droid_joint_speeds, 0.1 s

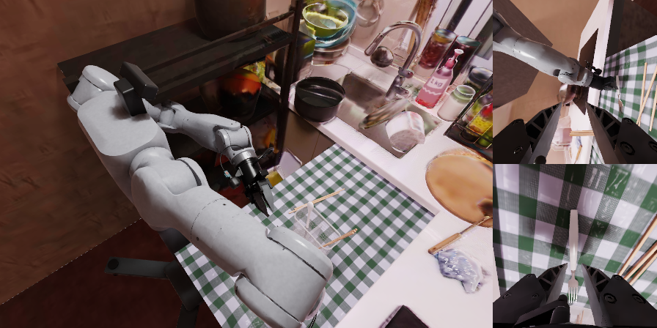R joints -112 19 39 -107 -93 -5 -3, 167 -466 33, 17 5 -98, -27 96 0, 23. L joints 51 -76 -20 -104 29 -21 -31, 216 -283 292, -22 -95 -20, -17 24 -96, 39. Camera -65 -520 966, 39 48 -79, 78 -63 0

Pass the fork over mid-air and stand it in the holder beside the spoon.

[0.00, 0.00, 0.00, 0.00, 0.00, 0.00, 0.00, 0.71, 0.00, 0.01, 0.01, -0.02, 0.01, 0.02, 0.00, 0.52]
